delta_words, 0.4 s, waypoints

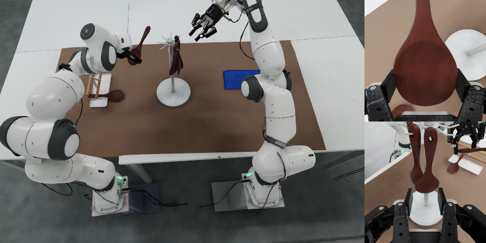R 40 789 833, -70 46 -55, -63 -2 78, 42. L -266 892 795, 30 87 39, 79 0 -61, 76. Camera 1156, -2 90 43, 100 2 0

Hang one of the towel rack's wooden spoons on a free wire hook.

R right 0 tipaway 0 close 1 L right 7 up 16 near 13 tipaway 8 cw 20 tipright 8 close 41
